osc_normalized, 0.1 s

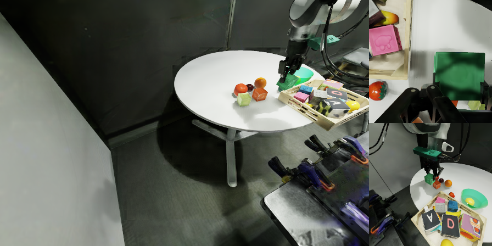R 523 -141 168, -15 7 -99, -2 100 8, 48. Camera 153 539 556, 65 -25 -72, -43 -90 -7

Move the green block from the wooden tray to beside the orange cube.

[0.019, 0.061, -0.030, -0.018, 0.024, 0.007, 0.80]
